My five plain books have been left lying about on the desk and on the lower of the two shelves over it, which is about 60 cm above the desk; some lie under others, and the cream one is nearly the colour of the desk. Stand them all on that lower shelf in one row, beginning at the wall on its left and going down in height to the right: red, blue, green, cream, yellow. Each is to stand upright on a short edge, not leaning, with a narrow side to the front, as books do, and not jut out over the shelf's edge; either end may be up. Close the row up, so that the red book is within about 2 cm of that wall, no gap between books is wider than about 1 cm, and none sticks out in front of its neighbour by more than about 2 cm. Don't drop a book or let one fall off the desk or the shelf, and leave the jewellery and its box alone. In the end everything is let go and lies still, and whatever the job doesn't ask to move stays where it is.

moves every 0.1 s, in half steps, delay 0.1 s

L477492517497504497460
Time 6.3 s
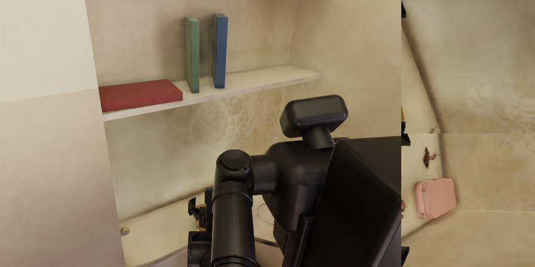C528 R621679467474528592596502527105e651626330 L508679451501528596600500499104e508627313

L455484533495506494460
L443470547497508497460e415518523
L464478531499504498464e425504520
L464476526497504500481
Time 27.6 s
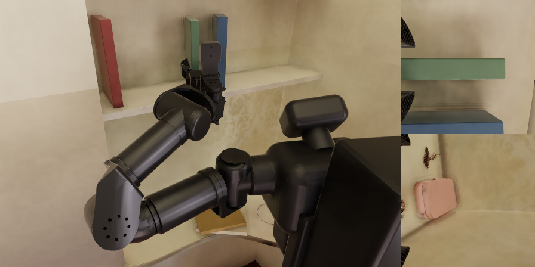C528 R621679467474528592596502527105e651626330 L495548464482484597598500518050e455592344

L497504521
L496502517e487504527
L494500518e484504530
L497500518
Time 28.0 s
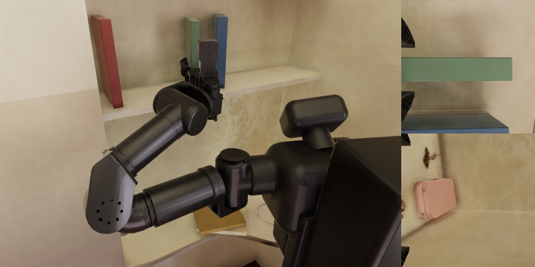C528 R621679467474528592596502527105e651626330 L494548468482484597598500518050e452591350

L497502515
L497502515
L497502515
L497500515
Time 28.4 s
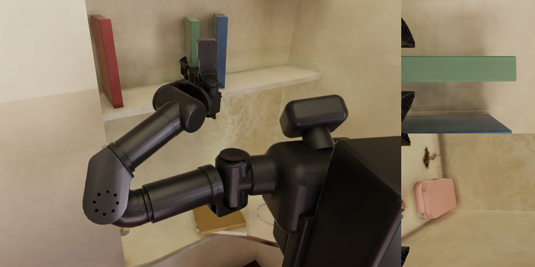C528 R621679467474528592596502527105e651626330 L494548471482484597598500518050e450591353

L498500510
L498500504
hold
hold
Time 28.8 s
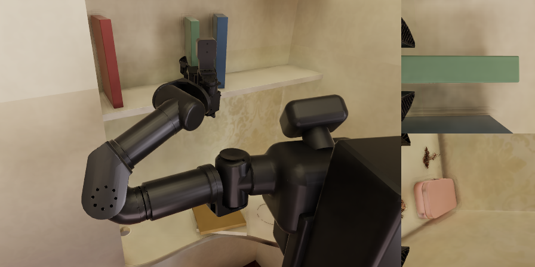C528 R621679467474528592596502527105e651626330 L493548472482484597598500518050e449590355

L500500500500500500460
L500500500500500500460
L500500500500500500460
L500500500500500500475
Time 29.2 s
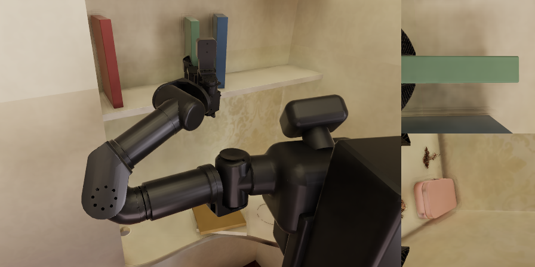C528 R621679467474528592596502527105e651626330 L493548472482484597598500518026e449590355

L500500500500500500475
L500500500500500500475
L497490497
L496478495
L477476483503494500490
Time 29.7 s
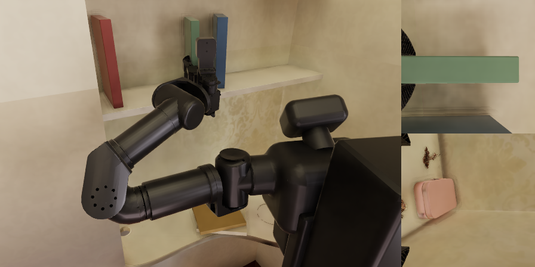C528 R621679467474528592596502527105e651626330 L493547472482486597598500518026e450590354

L462476472503492500490
L446482462503488500490
L438486458503486500490
L446490465503488500490
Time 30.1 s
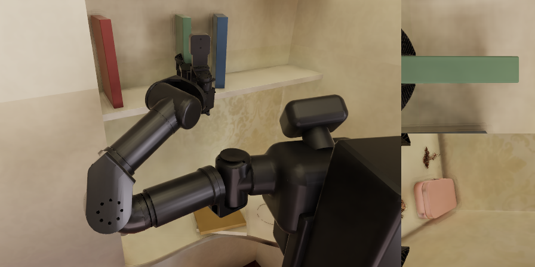C528 R621679467474528592596502527105e651626330 L484545466475486596597501525026e454592346

L447490466504488499490
L439492463502486499490e524528461
L436490460502486499490
L439488460504488499490
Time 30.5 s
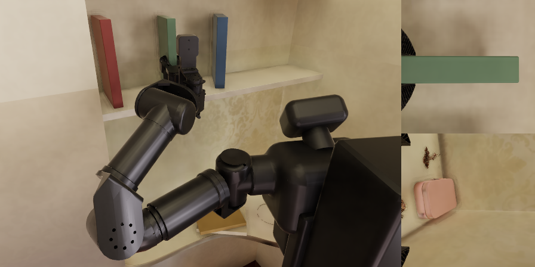C528 R621679467474528592596502527105e651626330 L472545459467486593594500533026e459596337

L436492460503486500490
L438492461503486500490
L444492466503488500490
L452494472503490500490
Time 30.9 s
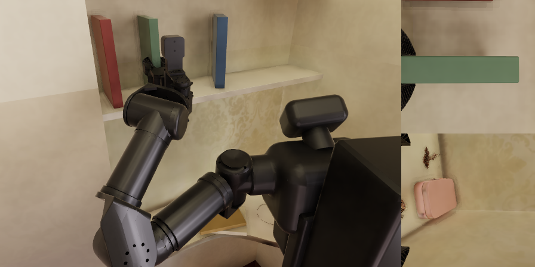C528 R621679467474528592596502527105e651626330 L460545452459485590591500541026e464601331

L462496477503492500490
L469496479502494499490
L483494486
L487498490
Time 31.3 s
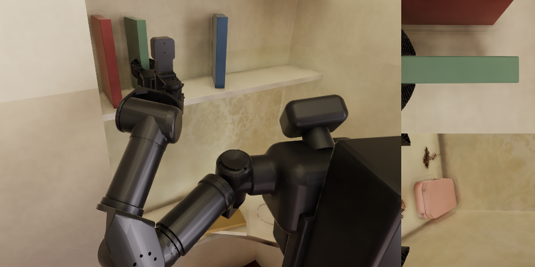C528 R621679467474528592596502527105e651626330 L454545449455486588589500545026e467603328

L489504491503498500490
L487504490
L491502492501498502490
L495504494
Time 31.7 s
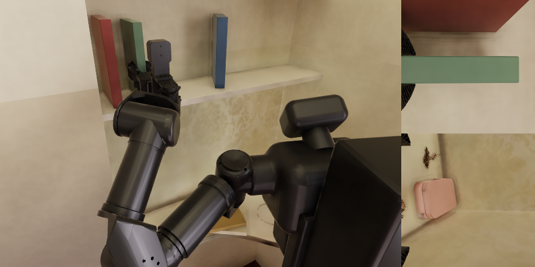C528 R621679467474528592596502527105e651626330 L452547448454486588589500546026e468605327

L499508496
L500510497
L500508497
L502506499
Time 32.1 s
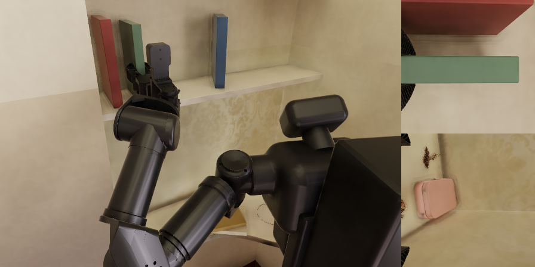C528 R621679467474528592596502527105e651626330 L452548447454484587589500546026e469607326

L500506500
L500506500
L500506500
L500506500
L501506502
L501506502
L500504500
L500504500500500500527
L501506502500500500527
L501504502500500500524
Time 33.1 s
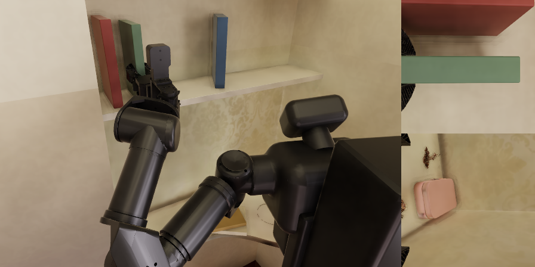C528 R621679467474528592596502527105e651626330 L452549448454484588589500546042e469607326

L499498498500500500510
hold
hold
hold
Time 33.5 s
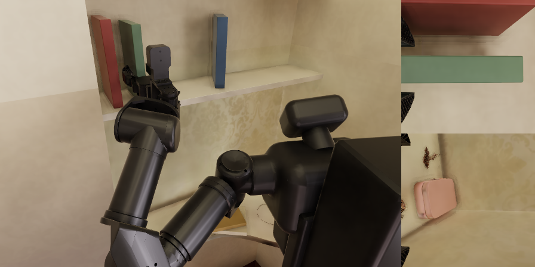C528 R621679467474528592596502527105e651626330 L452549447454484588589500546052e471608325

hold
L515496474
L527494448
L535490436
L539494438
L531496453
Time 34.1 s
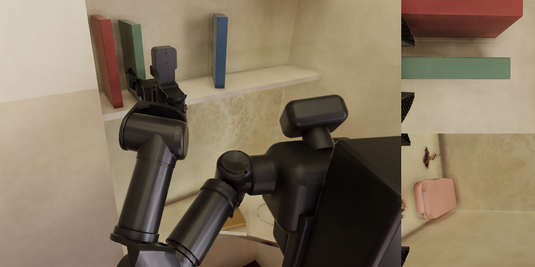C528 R621679467474528592596502527105e651626330 L459549436455485588589499546052e476611322

L541496486503506503500
L561500516501516502500
L568500524501518502500
L566500528501518502500
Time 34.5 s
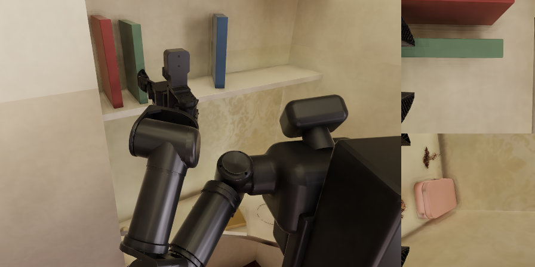C528 R621679467474528592596502527105e651626330 L469549437462484591592500539052e477613321

L566500533501520502500
L565502536501522502500
L565504536501522502500
L567506538503522500500
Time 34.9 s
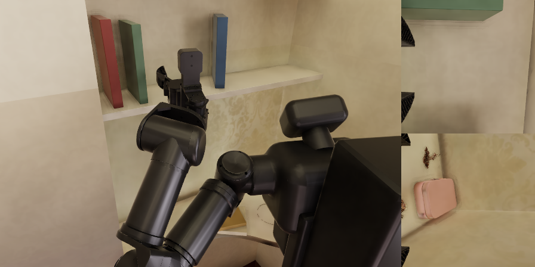C528 R621679467474528592596502527105e651626330 L482548443476482595597500525052e472611324

L565506539502524499500
L565506539500524500500
L562504539500522500500
L565506539500522500500
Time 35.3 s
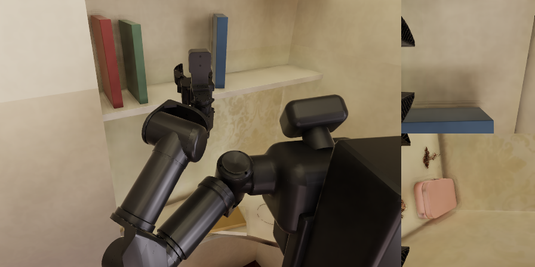C528 R621679467474528592596502527105e651626330 L496548451492480598600499508052e465608330

L563508543500520500500e451472553
L561508543498518501500e448468563
L557508538498516501500
L535506525500510500500
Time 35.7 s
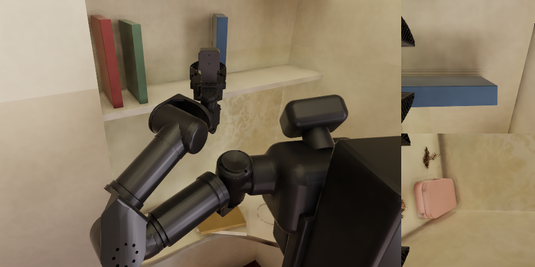C528 R621679467474528592596502527105e651626330 L508549459504480598600500496052e457602340

L528506523500506500500
L526502525500504500500
L528506523497506500500
L521504519
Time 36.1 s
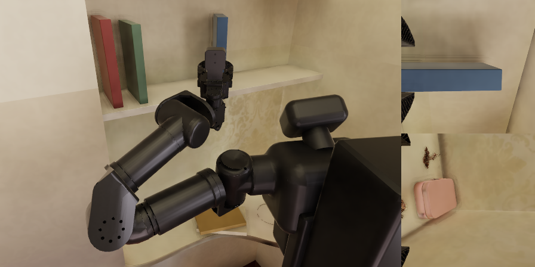C528 R621679467474528592596502527105e651626330 L513550464508480598600500492052e452598348

L515500514500504500500e481494540
L513500512
L511500509
L512500511
